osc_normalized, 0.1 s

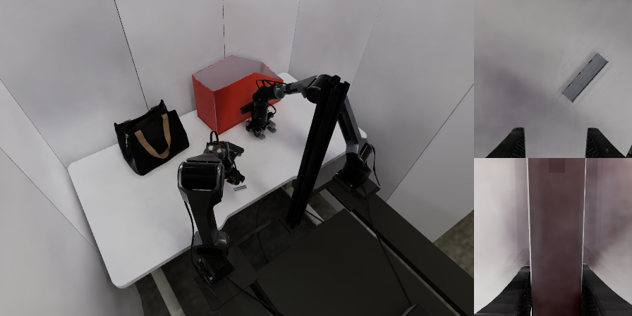R 401 -161 19, 3 -1 -100, 9 -100 1, 27. L 216 113 87, 9 -21 -97, -91 -42 1, 36. Camera -331 437 992, 53 -35 -78, -55 -84 0

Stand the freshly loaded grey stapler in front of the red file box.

[0.000, 0.001, 0.003, 0.000, 0.000, 0.000, 0.12, 0.000, 0.000, 0.000, 0.000, 0.000, 0.000, 0.28]
